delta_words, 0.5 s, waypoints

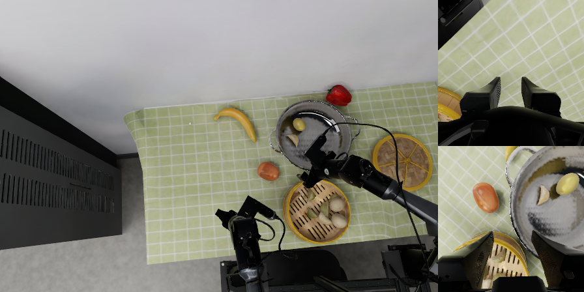R 301 949 176, -25 95 18, 67 4 74, 68. L 57 928 1, -1 100 9, -85 -6 52, 29. Camera 1058, 0 97 26, 100 0 0

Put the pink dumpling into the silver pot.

R right 12 down 4 near 117 tipnear 10 ccw 7 tipright 7 open 1 L right 0 tipaway 0 open 1
